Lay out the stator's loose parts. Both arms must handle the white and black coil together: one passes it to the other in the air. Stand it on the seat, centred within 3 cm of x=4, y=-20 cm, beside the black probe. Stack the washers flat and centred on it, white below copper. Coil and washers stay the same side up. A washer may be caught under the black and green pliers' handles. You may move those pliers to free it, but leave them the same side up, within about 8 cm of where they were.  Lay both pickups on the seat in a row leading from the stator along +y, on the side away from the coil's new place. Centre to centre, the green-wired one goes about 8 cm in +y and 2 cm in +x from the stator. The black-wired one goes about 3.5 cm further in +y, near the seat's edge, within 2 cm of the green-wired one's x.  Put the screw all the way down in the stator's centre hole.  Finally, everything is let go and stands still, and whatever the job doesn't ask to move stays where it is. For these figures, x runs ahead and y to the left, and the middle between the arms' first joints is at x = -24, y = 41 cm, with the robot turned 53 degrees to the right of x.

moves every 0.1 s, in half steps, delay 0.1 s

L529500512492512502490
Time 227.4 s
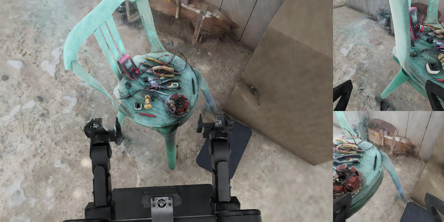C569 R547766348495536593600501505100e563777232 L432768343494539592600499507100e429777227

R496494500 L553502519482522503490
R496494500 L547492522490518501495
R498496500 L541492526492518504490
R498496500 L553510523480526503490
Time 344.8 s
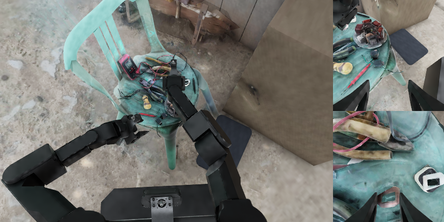C569 R508788395501591542600498500030e549737312 L476764333571561535543501410052e376721278

R547460528508496500500
R529462524508496504500
R509458522508496504500
R503460522510496505500
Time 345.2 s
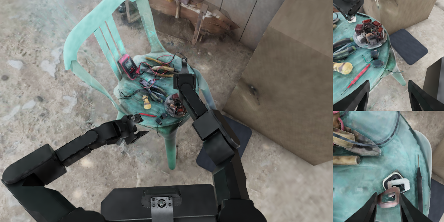C569 R520788397503591541600496500030e557737312 L476764333571561535543501410052e376721278

R499462524510496505500
R501464522510496505500
R493462520508496504500
R487468517508496504500
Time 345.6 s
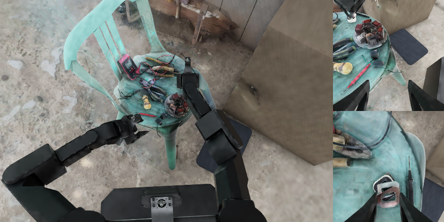C569 R523788398503591542600497501030e559736311 L476764333571561535543501410052e376721278

R481472517510496505500
R481478517508496504500
R481486513506496504500
R481486511506498504500
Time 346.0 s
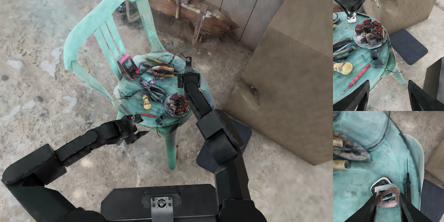C569 R524789399502590543600497501030e559736311 L476764333571561535543501410052e376721278

R477482511506496504500
R478480509504496502500
R480480507
R480480507
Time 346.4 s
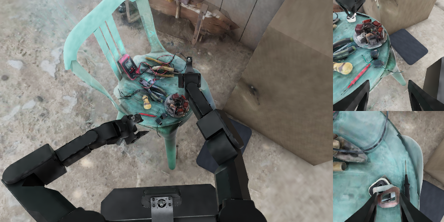C569 R524789400502590544600497501030e559736311 L476764333571561535543501410052e376721278

R478480509504496502500
R478480507
R480482507
R484484505
R492484508
R498486508
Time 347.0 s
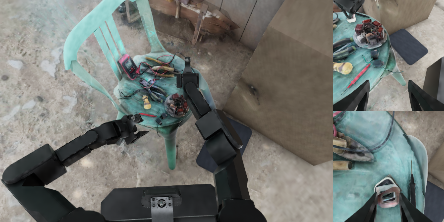C569 R522789399501590544600498502030e558736311 L476764333571561535543501410052e376721278

R500488506
R500490506
R500494504
R502496502
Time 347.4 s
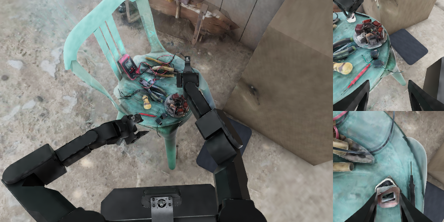C569 R522788400501590544600498502030e558736312 L476764333571561535543501410052e376721278

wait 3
R500500500
R498502502
R496504502
R494504502
R492502502
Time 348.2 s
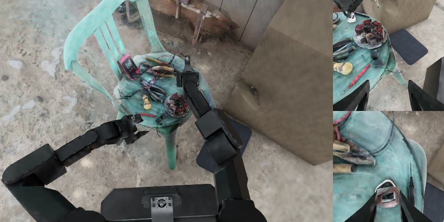C569 R522787401501589545600498502030e558736312 L476764333571561535543501410052e376721278

R496504500
R500506498
R500506498
R500506498
R498506498
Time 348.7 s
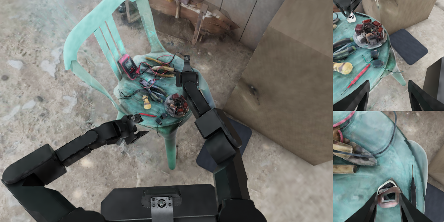C569 R521787401501589545600498503030e558736312 L476764333571561535543501410052e376721278

R496504498
hold
hold
hold
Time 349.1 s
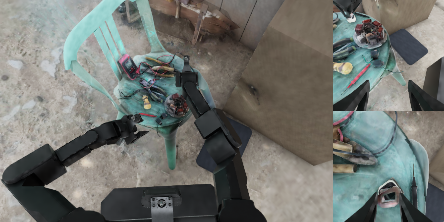C569 R521787401501589545600498503030e558736312 L476764333571561535543501410052e376721278

hold
R502504500
R502506500
R502504498
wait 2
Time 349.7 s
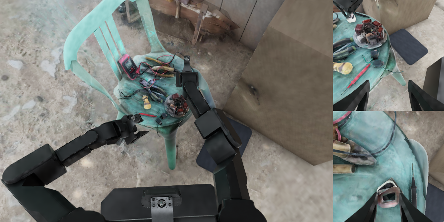C569 R521788401501589545600498503030e558736312 L476764333571561535543501410052e376721278

hold
R500500500500500500518
R500502500500500500518
R500502500500500500511
hold
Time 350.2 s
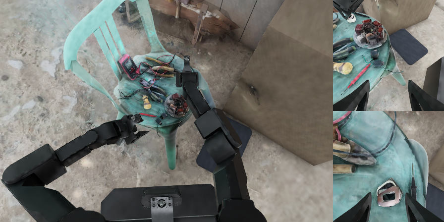C569 R521788401501589545600498503046e558736312 L476764333571561535543501410052e376721278

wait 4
R500486498
R500470498
R500454500
R504440502
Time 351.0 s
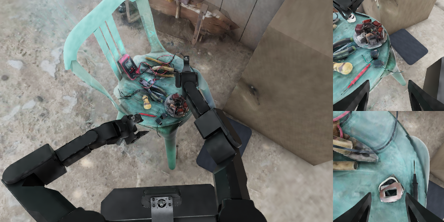C569 R520787399500591542600499502046e558735312 L476764333571561535543501410052e376721278

R512424499506500498500
R516408495508500498500
R508430502510498499500
R504460508510498497500
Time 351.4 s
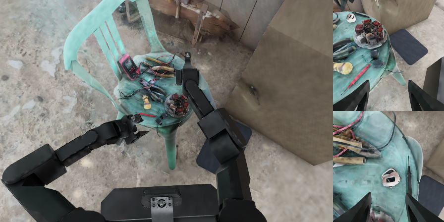C569 R520775397499591542600501502046e562735312 L476764333571561535543501410052e376721278

R506486504
R506494504
R508496504
R508496502
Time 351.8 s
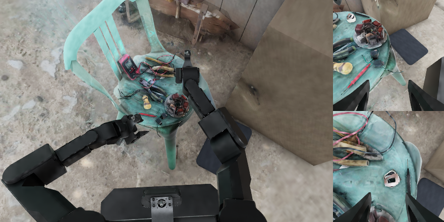C569 R520773397499590544600500502046e563734312 L476764333571561535543501410052e376721278

R506494502
R508496502
R508496504
R506496502
